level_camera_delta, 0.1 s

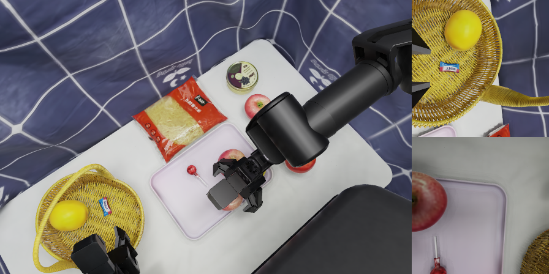R 62 769 101, -29 93 -23, -64 -1 77, 107. L -219 707 -10, -39 71 59, 86 5 50, 35. Camera 832, 0 95 31, 100 0 0

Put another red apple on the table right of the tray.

R494534494500499499499 L500500500500500500501
